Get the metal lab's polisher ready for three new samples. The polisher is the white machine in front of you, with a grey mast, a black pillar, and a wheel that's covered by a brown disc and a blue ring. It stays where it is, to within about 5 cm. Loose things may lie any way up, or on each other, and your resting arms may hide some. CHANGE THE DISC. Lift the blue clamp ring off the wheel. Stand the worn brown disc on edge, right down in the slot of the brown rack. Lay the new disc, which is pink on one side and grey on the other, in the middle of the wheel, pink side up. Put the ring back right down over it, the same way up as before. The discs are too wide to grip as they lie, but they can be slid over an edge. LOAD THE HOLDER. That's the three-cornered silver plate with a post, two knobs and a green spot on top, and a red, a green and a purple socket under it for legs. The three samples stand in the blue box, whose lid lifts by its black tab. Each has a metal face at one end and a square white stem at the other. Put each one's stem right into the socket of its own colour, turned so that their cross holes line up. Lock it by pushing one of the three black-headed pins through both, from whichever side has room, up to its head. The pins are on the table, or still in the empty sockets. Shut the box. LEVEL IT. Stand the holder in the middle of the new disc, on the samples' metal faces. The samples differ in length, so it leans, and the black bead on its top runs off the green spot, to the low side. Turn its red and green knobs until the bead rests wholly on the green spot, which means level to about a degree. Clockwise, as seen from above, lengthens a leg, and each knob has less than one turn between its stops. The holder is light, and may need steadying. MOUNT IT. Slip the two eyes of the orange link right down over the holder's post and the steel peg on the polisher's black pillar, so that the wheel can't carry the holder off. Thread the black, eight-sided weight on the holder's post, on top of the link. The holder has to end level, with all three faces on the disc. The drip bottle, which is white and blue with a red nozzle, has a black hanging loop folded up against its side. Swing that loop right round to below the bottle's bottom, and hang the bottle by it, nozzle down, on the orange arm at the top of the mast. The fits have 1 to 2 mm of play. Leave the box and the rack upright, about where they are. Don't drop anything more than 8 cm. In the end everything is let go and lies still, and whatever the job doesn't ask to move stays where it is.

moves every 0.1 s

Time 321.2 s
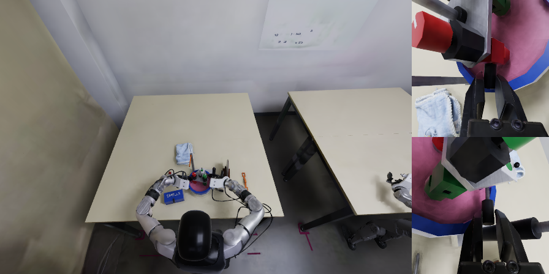C552 R508744364429542556519435573013e561707303 L478744357569563535482562424014e429708301

R489496502
R489496502
R488497502
R489497501
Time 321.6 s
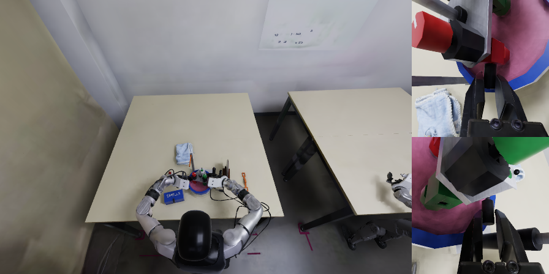C552 R506744365429542556519435573013e560707304 L478744357569563535482562424014e429708301

R489496502
R489496502
R490497502
R490496502
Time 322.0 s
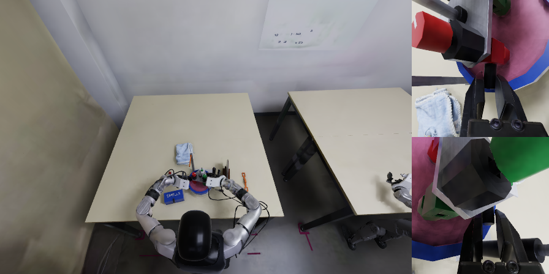C552 R503744365429542556519435573013e558707305 L478744357569563535482562423014e429708301

R489496502
R489496502
R487496501 L502500499
R486496501 L503500499
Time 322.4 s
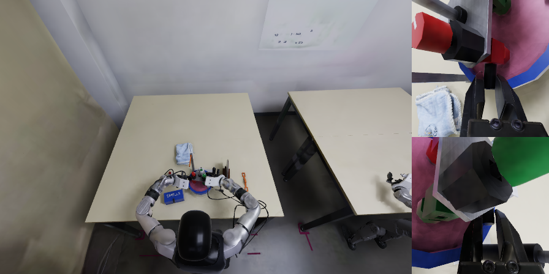C552 R502744366429543557519435573013e557707306 L477744357568563536483562423014e429708301

R488496501 L503500498
R500500500500500500490 L504500498
R500500500 L505500497
L505500497
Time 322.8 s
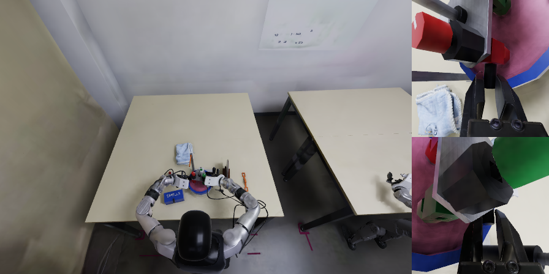C552 R502744367430543557519434573013e557707306 L477744357568563536483562423014e429708301

R497500500 L504500497
R496500499 L504500497
R494499499 L504500497
R491499500500498501490 L504500497
R489499501500497501490 L504500497
R487499502500496501490 L504500497
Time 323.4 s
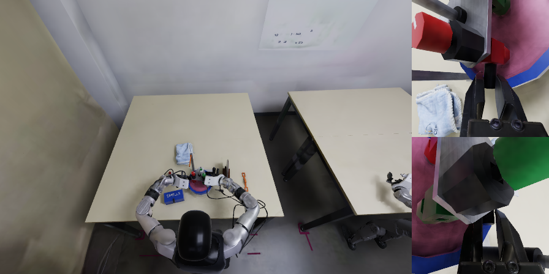C552 R502744367430543557519434573013e556707307 L477744358568564537483562423014e429708301

R485498501500496501490 L504500497
R485498501500495501490 L505500496
R484498500500495502490 L506499496
R483498500501495502490 L506499496
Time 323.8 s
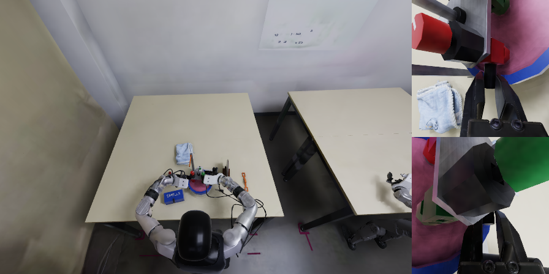C552 R500744369429543555517434573013e554708308 L476744358567564538485562423013e428708301

R483497499501495502490 L507499495500503499490
R482497498500494502490 L508499494500504499490
R483497497500495502490 L510499494500504499490
R485497496500496502490 L510499494500505499490
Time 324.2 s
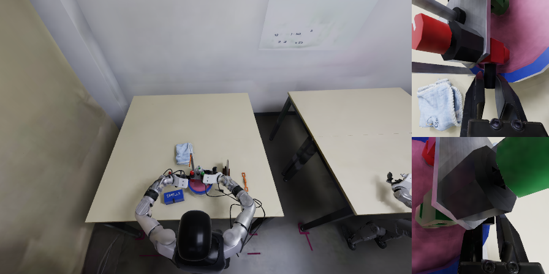C552 R498744370428543554517434574013e552709309 L475744359566564539486562423013e428708301

R500500500500500500490 L510499494500505499490
L510499494500505499490
R498500499 L510499494500505499490
R497500499 L509499494500505499490
R497500499 L509499494500505499490
R497500499 L509499494500505499490
R495500500 L509499494500505499490
R493499500500497500490 L509499494500504499490
R490499500500496501490 L509499494500505499490
R488499500500495501490 L509499494500505499490
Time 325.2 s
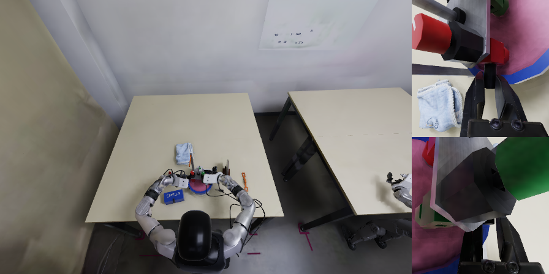C552 R498744370427543553515434574013e552709309 L476744359566564539486562423013e428708301

R485498500500495501490 L508499494500505499490
R500500500500500500490 L508499494500505499490
R500500500500500500490 L508500493500505499490
R498500499 L508500493500505499490
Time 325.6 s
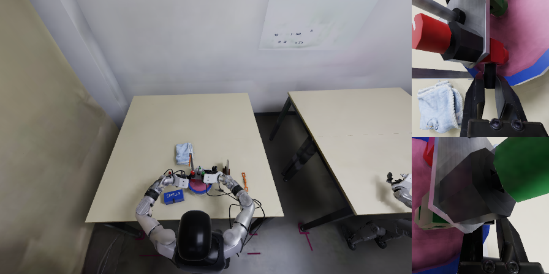C552 R499744370426543552515435574013e552710309 L476744359567563539486562423013e428708301

R498500501 L507500494500504499490
R496500500 L508500494499504499490
R496500500 L508500494499504499490
R497500498500501500490 L507500493499505499490
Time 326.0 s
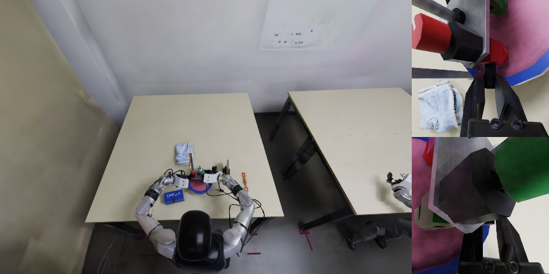C552 R499744371426543552515435574013e552710309 L476744359567563539486563423013e429708301

R497500496500502500490 L507500493500506500490
R499500495500504500490 L507500493500507500490
R500500494500504500490 L506500493500507500490
R500500493500504500490 L506500493500507500490
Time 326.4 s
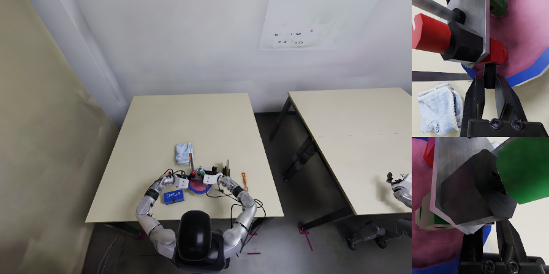C552 R499744369429543556518434573013e554708308 L477744358568563537483563424013e429708301

R499500493500503500490 L505500493500507500490
R498500493500503500490 L505500494500506500490
R498500493500503500490 L504500494500506500490
R498500493499503501490 L504500494499506500490
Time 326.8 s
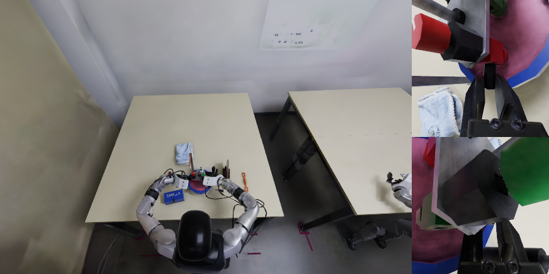C552 R500744367432543559521434572013e556707307 L477744357570563534480563425013e429709302

R498500493499503501490 L504500494500506500490
R498500495 L504500495500505500490
R497500496 L503500496500504500490
R496500498 L503500496
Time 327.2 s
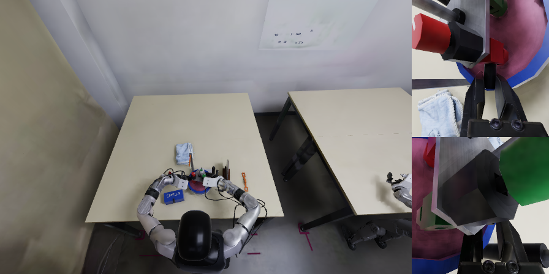C552 R501744366433543561523434571013e557707306 L477744357570563533478563425013e430709302

R496500498 L503500496
R496500498 L503500496
R496500498 L503500496
R496500498 L503500497
R496500498 L503500497
R496500498499499500518 L503500497
R496500498500499500518 L503500497
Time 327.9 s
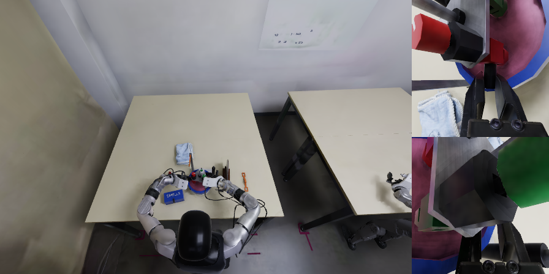C552 R501744366433543561523434571016e557707306 L478744357571563532478563426013e430709302

R497500498500499500514 L502500497
R498498500 L496500503
R498498500 L496500503
R498498500 L496500503
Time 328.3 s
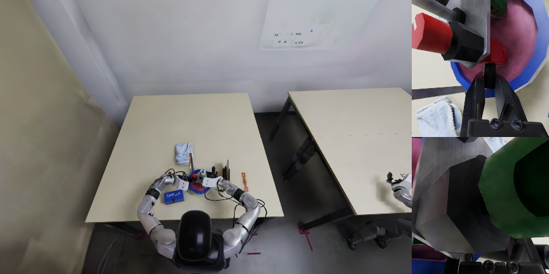C552 R500745366433544560522434572030e557707306 L479744355572563528474562426013e430709302

R498498500 L496500503
R498498500 L496500503
R498498500 L496500503
R503498498 L497500503
R507498497 L497500502
R520495492499500501500 L497500502
R531493488498500502500 L497500502
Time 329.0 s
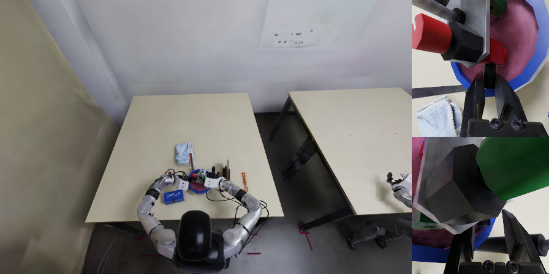C552 R503744365433543561523434572030e559706305 L479744355572563529475562426013e430709302

R534488478492497509500 L497500502
R529484469485494516500 L497500502
R524485464481490520500 L497500502
R521488463481487521500 L498500502
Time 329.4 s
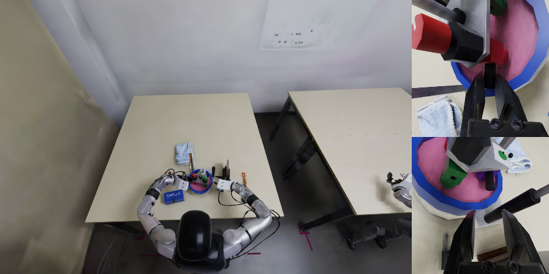C552 R516741354423542547526453584030e568704295 L479744355572563529475562426013e430709302

R519501467481486517500 L498500502
R522510473481488513500 L498500502
R523524482480491506500 L498500502
R525534488479494502500 L498500502
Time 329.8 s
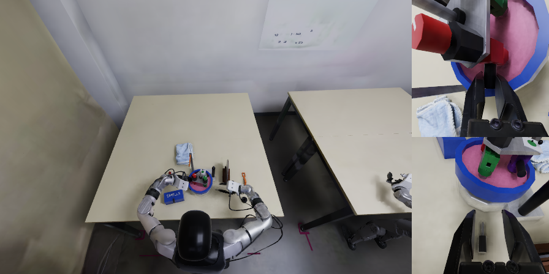C552 R522746344412540524517479596030e568708294 L479744355572563529475562426013e430709302

R526538497481499497500 L498500502
R527539502483503494500 L498500502
R522529504487505493500 L498500501
R518522504490506494500
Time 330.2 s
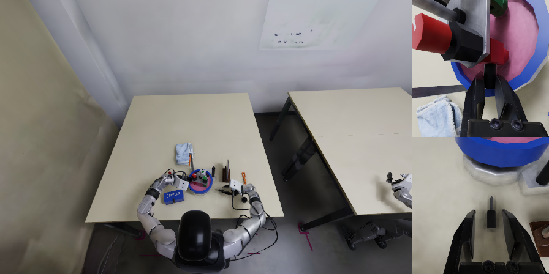C552 R528758345414548517516495599030e564715298 L479744355572563529475562426013e430709302

R513513502493505496500
R508509501495503498500 L498500501
R508508500495503498500 L498500501
R508509501495504498500
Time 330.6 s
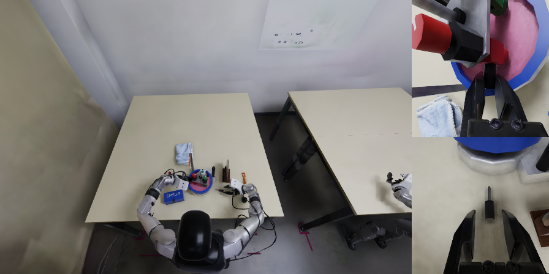C552 R530760345416551517519499598030e562716299 L479744355572563529475562426013e430709302

R508508500496503498500
R506505500498502499500
R505503499
R504502499
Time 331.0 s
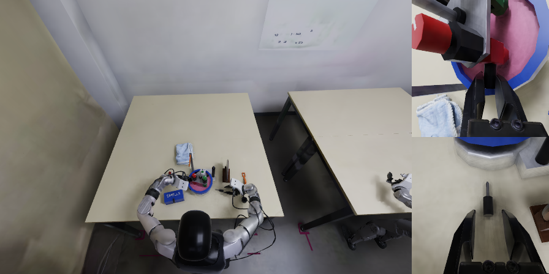C552 R531762346416552517520501598030e562717299 L479744355572563529475562426013e430709302

R504502499
R504502499
R504502499
R503502499
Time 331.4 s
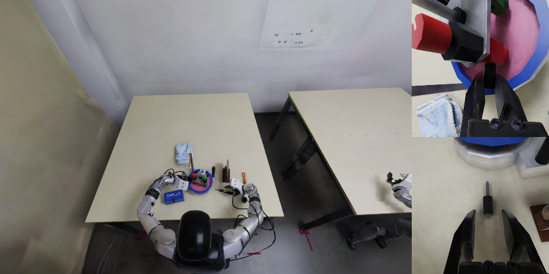C552 R531762346416552517520501598030e562717299 L478744355571563530475562426013e430709302

R503502499
R503502499
R503502499
R503502499
R503502499
R503502499
R503502499
R503502499
R503501499
R503501499
R503501499
R502501499
R502501499
R502501499
R502500499
R502500499
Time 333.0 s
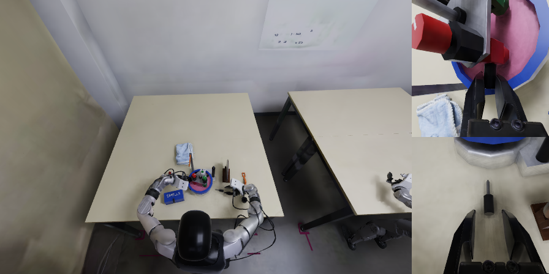C552 R531762345416552517521501598030e562717299 L478744355571563530475562426013e430709302

R502501499
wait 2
R499505501499500499505
R496509502499499499505
R493511502
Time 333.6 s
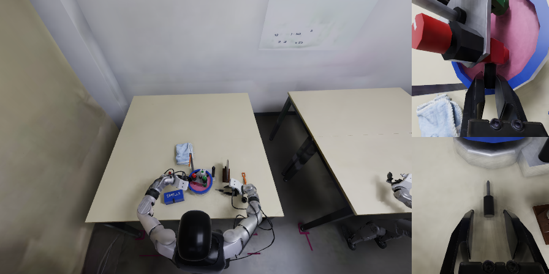C552 R530764346416553516520502598034e560718300 L478744355571563530475562426013e430709302

R495510502
R496508501
R497506501
R497506500
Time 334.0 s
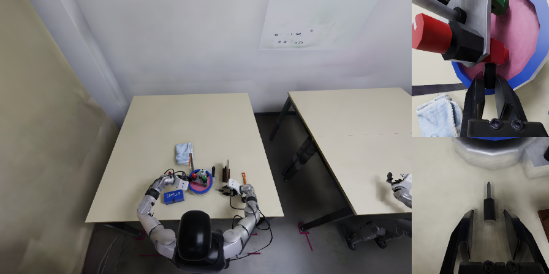C552 R528766346416552515519502598034e558720301 L478744355571563530475562426013e430709302

R496507500
R496508500
R497507500
R500505500
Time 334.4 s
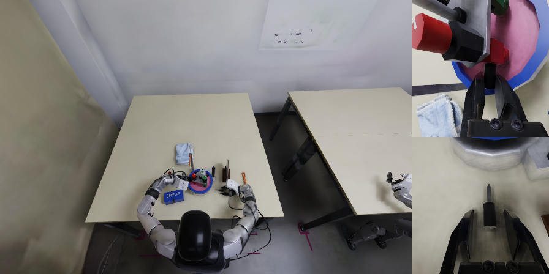C552 R526767347416552516520502598034e557721301 L478744355571563530475562426013e430709302

R501504499
R502503498
R501503498
R501503498
R502503498
R501503498
R501503498
R501503498
R501503498
R501503498
R501503498
R501503498
R501503498
R501503498
R501503498
R501503498
R501503498
R501502498
R501503498
R501503498
R501503498
R501502498
R501502498
R501503498
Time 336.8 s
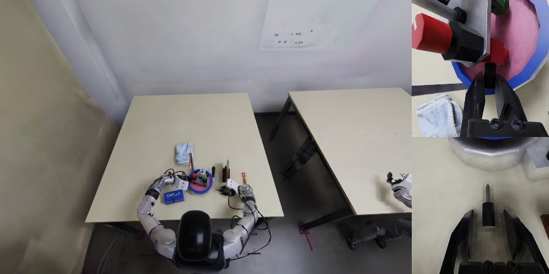C552 R526767347416552516520501598034e557722302 L478744355571563530475562426013e430709302

R501503498499500498466
R501503498499500498466
R501503497499499499479
R501503498499499499488
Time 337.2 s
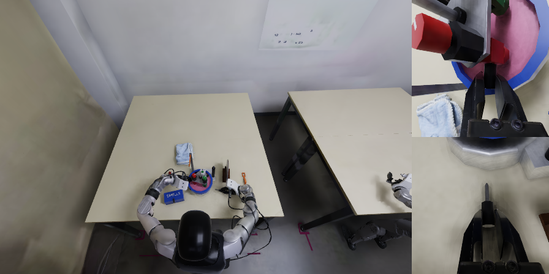C552 R526767347417552517521501598014e557721301 L478744355571563530475562426013e430709302

R500502498499499499488
R501503498498500499488
R501503498
R501502498
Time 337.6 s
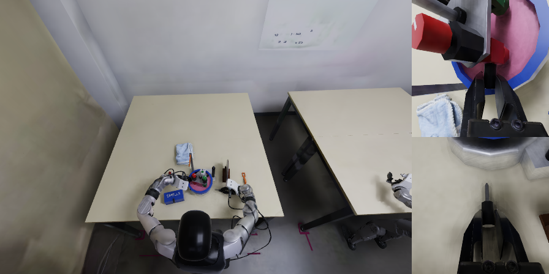C552 R526767347417552517520501598013e557721301 L478744355571563530475562426013e430709302

R501503498
R501503498
R501503498
R501503498
R501499498
R501495498
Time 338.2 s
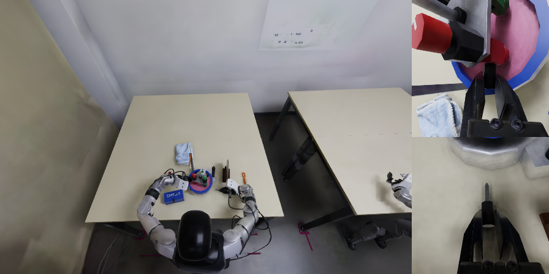C552 R526767347417553517521502598013e558720301 L478744355571563530475562426013e430709302

R508485486504496500490
R514476477509493501490
R508466474510492503490
R494462476508492506490
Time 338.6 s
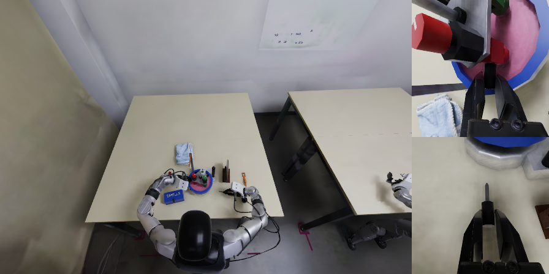C552 R532760342416552518517494598013e566714296 L478744355571563530475562426013e430709302

R483460487504495505490
R477459496501498504490
R468462513495503499490
R463466525491507496490
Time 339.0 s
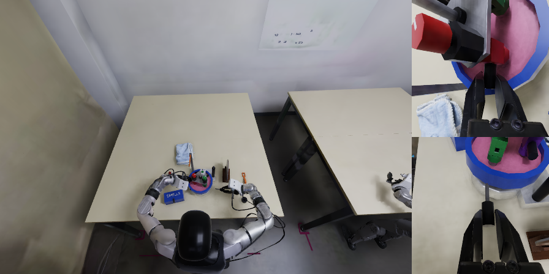C552 R524744342415549518516493598013e569704294 L478744355571563530475562426013e430709302

R466482524491507495490
R473496516493505497490
R485501507496503499490
R492497504
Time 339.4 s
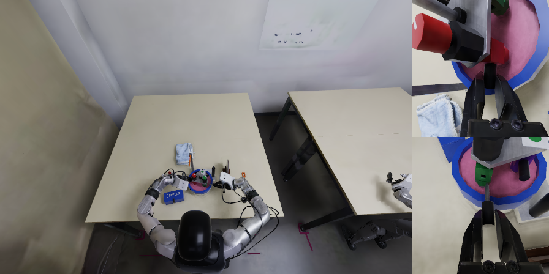C552 R516743346418555517520500598013e565701299 L478744355571563530475562426013e430709302

R497494503
R497494502
R497494502
R497494502
R497494502
R497494502
R496494501
R496494501
R496494501
R497494502
R497494502
R498495502
R498495501
R497495501
R497495501
R498495501
R498495501
R498495501
R498495501
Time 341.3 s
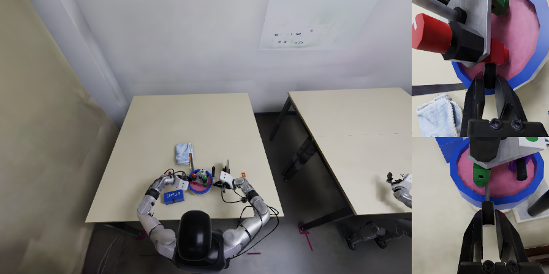C552 R516743347418555518522500598013e565701299 L478744355571563530475562426013e430709302

R498495501
R498497501
R499497501
R499497501
R499497501
R499497501
R499498501
R498498501
R498497501
R497499498501501501490
R497500496501503500490
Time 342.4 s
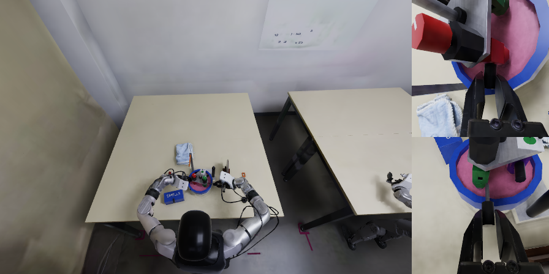C552 R515742347418555519522500598013e565701299 L478744355571563530475562426013e430709302

R497500495501503500490
R497502494500503500490
R497503493500504500490
R497504493499504500490
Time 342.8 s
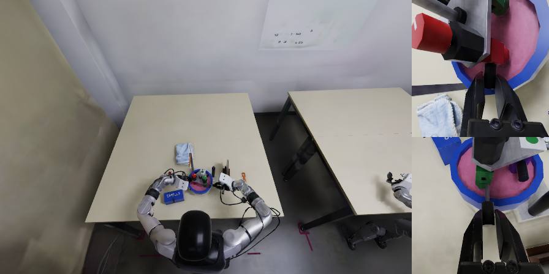C552 R515742346419555523526498596013e567700297 L478744355571563530475562426013e430709302

R495503495
R494503498
R493502500
R491501501
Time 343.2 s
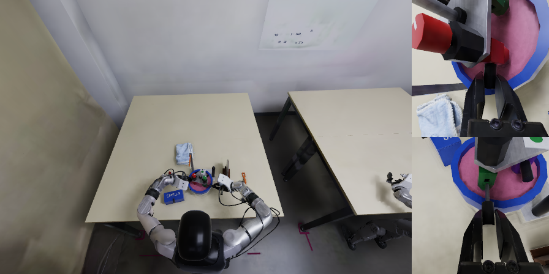C552 R513743345420555524528499596013e567700296 L478744355571563530475562426013e430709302

R491500502
R491500502
R491500502
R492501502
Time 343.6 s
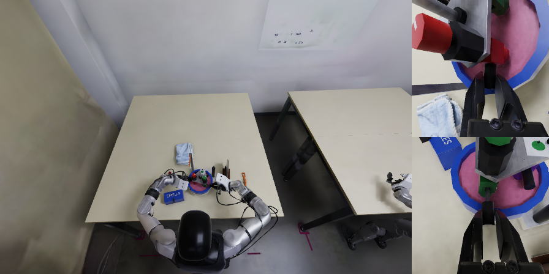C552 R510743346420555524528499596013e566700298 L478744355571563530476562426013e430709302

R492501502
R492501501
R492501501
R491501502
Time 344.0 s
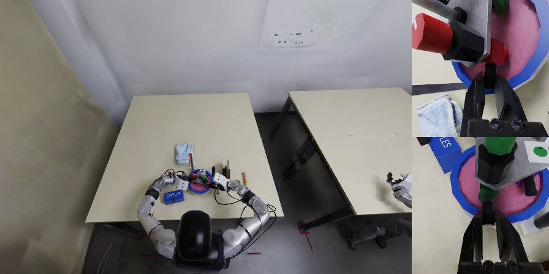C552 R508743346420555524528499596013e565700299 L478744355571563530476562426013e430709302

R491501501
R492501502
R491501502
R491501502
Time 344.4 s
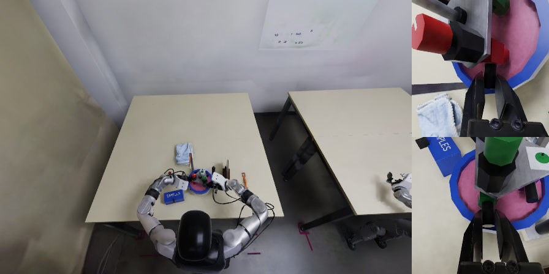C552 R505743347420555524528499596013e564701301 L478744356571563530476562426013e430709302

R491501501
R490502501 L502500499
R500500500 L503500499
R500500500 L504500498
